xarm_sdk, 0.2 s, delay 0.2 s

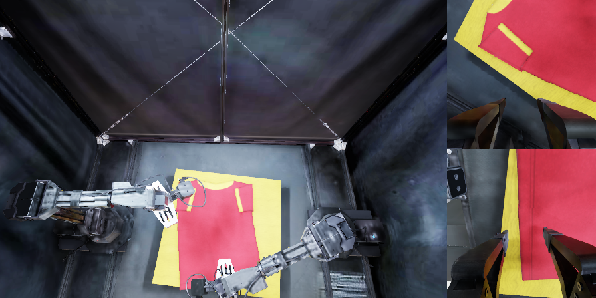R -198 -28 120, 0 0 -100, 99 10 0, 40. L 40 191 226, 13 -5 -99, -86 -51 -9, 40. Camera -170 5 1137, 44 -1 -90, 2 -100 2
right.set_servo_cartesian([-198.2, -28.2, 119.7, -179.9, 0.0, 95.8])
right.set_gripper_position(541)
left.set_servo_cartesian([39.6, 190.5, 225.8, -175.0, -6.4, -59.8])
left.set_gripper_position(535)

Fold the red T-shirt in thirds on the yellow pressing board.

right.set_servo_cartesian([-198.0, -28.2, 119.4, -180.0, 0.1, 95.8])
left.set_servo_cartesian([8.0, 233.6, 247.3, -180.3, -21.5, -84.8])
left.set_gripper_position(539)
